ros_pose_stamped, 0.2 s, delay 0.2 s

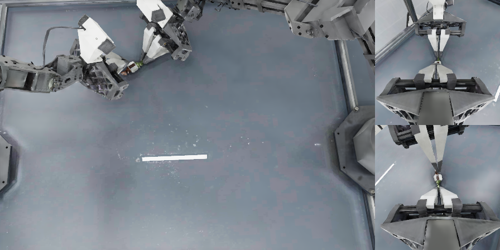R 253 62 15, -47 63 -61, 85 52 -11, 3. L 222 116 47, 45 -58 -68, -79 -62 0, 0. Camera -147 -23 798, 28 -1 -96, -4 -100 0
right_pose: {position: {x: 0.2528, y: 0.0624, z: 0.0147}, orientation: {x: -0.459, y: -0.772, z: -0.169, w: 0.406}}
right_gripper: {position: 0.0030}
left_pose: {position: {x: 0.2217, y: 0.1165, z: 0.0468}, orientation: {x: 0.825, y: -0.400, z: 0.360, w: 0.175}}
left_gripper: {position: 0.0000}

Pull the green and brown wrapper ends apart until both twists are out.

right_pose: {position: {x: 0.2539, y: 0.0620, z: 0.0147}, orientation: {x: -0.460, y: -0.772, z: -0.170, w: 0.406}}
right_gripper: {position: 0.0000}
left_pose: {position: {x: 0.2216, y: 0.1104, z: 0.0441}, orientation: {x: 0.824, y: -0.402, z: 0.359, w: 0.174}}
